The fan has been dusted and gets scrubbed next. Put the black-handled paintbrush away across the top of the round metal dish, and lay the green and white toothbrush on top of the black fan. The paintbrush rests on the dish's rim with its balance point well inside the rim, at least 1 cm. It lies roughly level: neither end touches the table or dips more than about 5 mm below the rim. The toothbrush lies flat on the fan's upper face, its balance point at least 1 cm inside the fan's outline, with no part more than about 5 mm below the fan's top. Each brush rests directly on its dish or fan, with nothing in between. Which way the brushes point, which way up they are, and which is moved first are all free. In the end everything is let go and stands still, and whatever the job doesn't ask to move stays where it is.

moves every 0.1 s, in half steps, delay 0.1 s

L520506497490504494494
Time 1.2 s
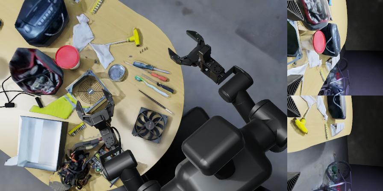C584 R536810351432529568571502570108e633800241 L446807289457527586589500545108e515801163

L540512497480508489494
L558504496473514487485e450502514
L572506495467516483487e439508536
L574506495465518485481
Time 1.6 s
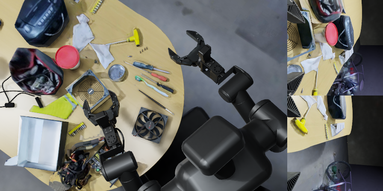C584 R536810351432529568571502570108e633800241 L458812287468548581592498538095e509802167

L572502499465518483486
L572502501465516481481
L564506494461514483487e342458558
L577518481453508478482e334442544
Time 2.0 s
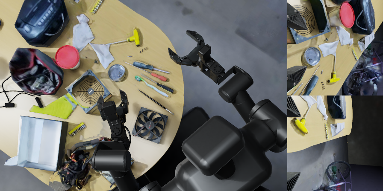C584 R536810351432529568571502570108e633800241 L472814289481565573596495529072e493801178

L593520472445504472488e332430544
L595532460439486468484e325412537
L590548447431470467489e307380535
L584572433423460469484e310352549
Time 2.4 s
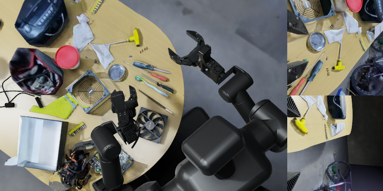C584 R536810351432529568571502570108e633800241 L489813291491578562593484534055e473790185

L571584427425454475489e335342576
L561580432431452481484e372346601
L556572440437450484488e412360621
L550562452446450490484e451388628
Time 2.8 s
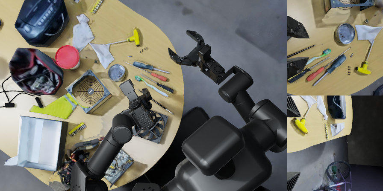C584 R536810351432529568571502570108e633800241 L503822285495594533580484557039e456773197

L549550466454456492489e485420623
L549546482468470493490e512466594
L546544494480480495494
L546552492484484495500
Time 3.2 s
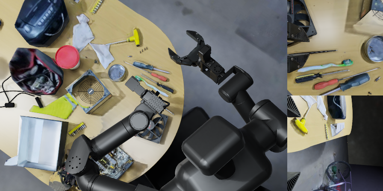C584 R536810351432529568571502570108e633800241 L514833281497600506561497579026e455764216

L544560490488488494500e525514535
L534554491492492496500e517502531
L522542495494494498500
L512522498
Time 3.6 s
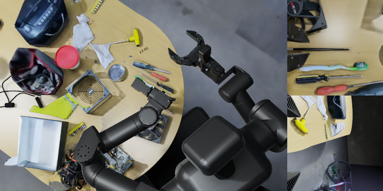C584 R536810351432529568571502570108e633800241 L520842280499600501556500583025e458766221

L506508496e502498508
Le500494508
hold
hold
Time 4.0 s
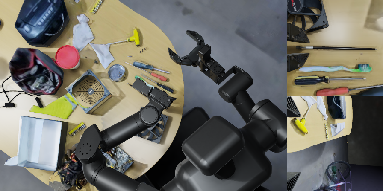C584 R536810351432529568571502570108e633800241 L520843279500600500556500583025e459766222

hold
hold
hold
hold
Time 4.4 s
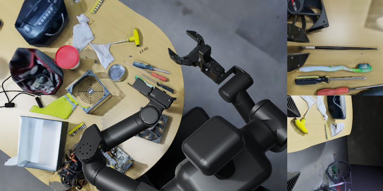C584 R536810351432529568571502570108e633800241 L520843279500600500556500583025e458765222

hold
L486500511
L471500521500502500500
L451496534e482460509
L441494538500500502500e480450513
L441494536
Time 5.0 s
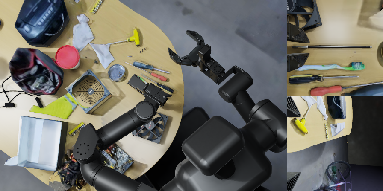C584 R536810351432529568571502570108e633800241 L512842285500600500557500582025e457761223

L453498530
L475500515
L488498506e496488502
L496498502e496490502
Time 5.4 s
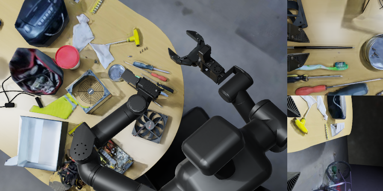C584 R536810351432529568571502570108e633800241 L508842288500600500557500582025e455757224

L496498500
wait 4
L498506500
L496512500500502500500
L498514500
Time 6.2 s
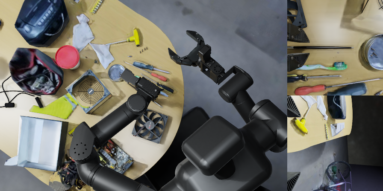C584 R536810351432529568571502570108e633800241 L508843288499600500558500582025e455756224

L500514498
L502516498e500490508
L502512500e500486510
L498508502
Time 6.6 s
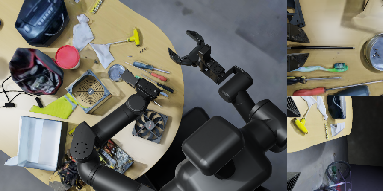C584 R536810351432529568571502570108e633800241 L508846288500600500558500582025e455756225

L498510502
L500510500
L502512500
L504514500
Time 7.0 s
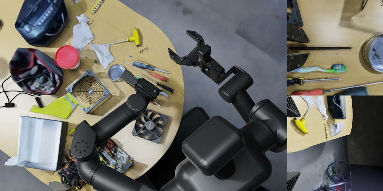C584 R536810351432529568571502570108e633800241 L507848288499600500558500582025e456756225

L502512500
L502512500
L502514500
L504510500
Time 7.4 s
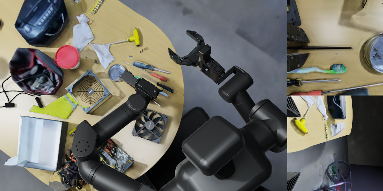C584 R536810351432529568571502570108e633800241 L507850288499600500558500582025e456757226

L502508500
L502506500
L502508500
L502508500
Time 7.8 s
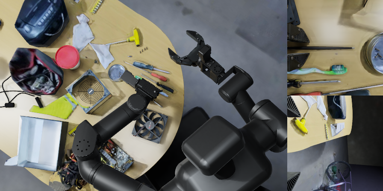C584 R536810351432529568571502570108e633800241 L507851288499600500558500582025e456757226

L504508500
L504508500
L502508500
L500500500
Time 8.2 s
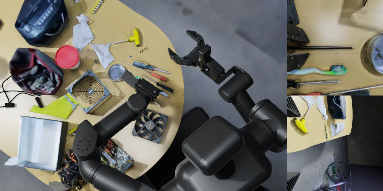C584 R536810351432529568571502570108e633800241 L507851288499600500558501582026e457758226

hold
hold
hold
L500500500500500500475
L500500500500500500475
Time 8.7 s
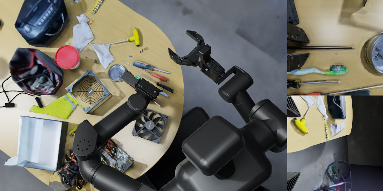C584 R536810351432529568571502570108e633800241 L507851288499600500558501582017e456758226

L502500500500500500484
L500500500500500500493
L500500500500500500493
L500500500500500500493
L500482500
L500464500
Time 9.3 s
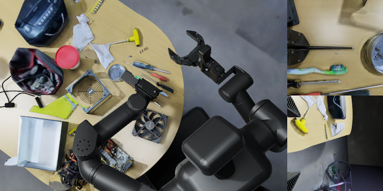C584 R536810351432529568571502570108e633800241 L508851287499600499558501581008e456757226

L492444508
L489436514
L465446531502506500493
L448462546502510500493
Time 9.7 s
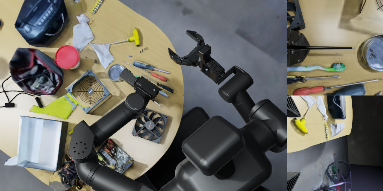C584 R536810351432529568571502570108e633800241 L506841289500600499560501580008e454752226

L420478563502508502493
L411486571502512502493
L409492573502510502493
L413494571502510500493e521500531
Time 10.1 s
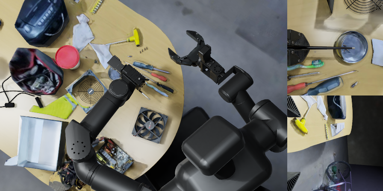C584 R536810351432529568571502570108e633800241 L489838302500600499567501574008e455748229

L426504561500506500493e527512533
L438514552500502500493
L455516540
L461514529
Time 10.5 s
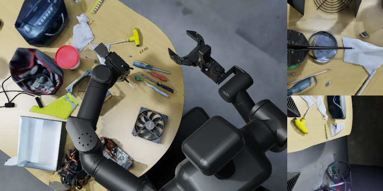C584 R536810351432529568571502570108e633800241 L476840312500600500570500571008e460749236

L479508515
L494502504
hold
hold
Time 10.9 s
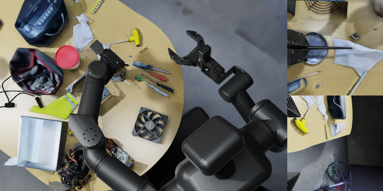C584 R536810351432529568571502570108e633800241 L474842314500600500570500571008e463749239

hold
L500510500500504500493
L500518500
L498522500
L500522500
L500518500e506520498
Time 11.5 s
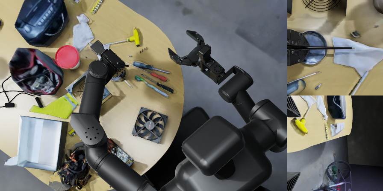C584 R536810351432529568571502570108e633800241 L473845315500600500571500571008e464751239

L500514498e504520496
L504508500
L500504502
L500500502502500500514
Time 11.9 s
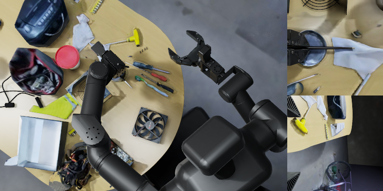C584 R536810351432529568571502570108e633800241 L473848314499600500571501570009e465753239

L500500500502500500514
L500500500500500500511
L498498502500500500505
hold
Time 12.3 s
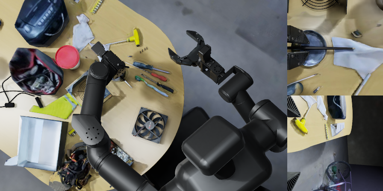C584 R536810351432529568571502570108e633800241 L473848314499600500571501570021e465753239

hold
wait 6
L500480500
L502462500
L522454495502494500500
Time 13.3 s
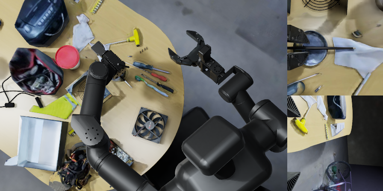C584 R536810351432529568571502570108e633800241 L474844314499600500571501570021e463752237

L542456486502490500500
L573472473500486500500
L595486468500480500500
L609502460500480496500
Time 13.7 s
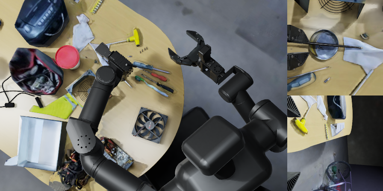C584 R536810351432529568571502570108e633800241 L486837310498600501561501579021e459753233

L606506458500482496500
L591514463498486498500
L583520469498490498500
L561526476498494500500
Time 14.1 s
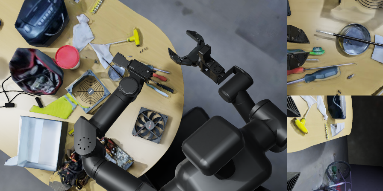C584 R536810351432529568571502570108e633800241 L504839304499600501551500586021e460758231

L547528478498498500500
L523518485e504498508
L512508492e500490506
hold
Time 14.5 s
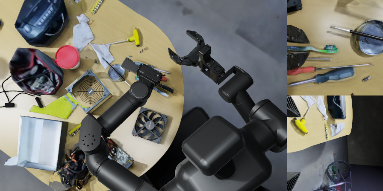C584 R536810351432529568571502570108e633800241 L509842301499600500550500586021e462760232

hold
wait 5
L500506500
L498512500
L498514498
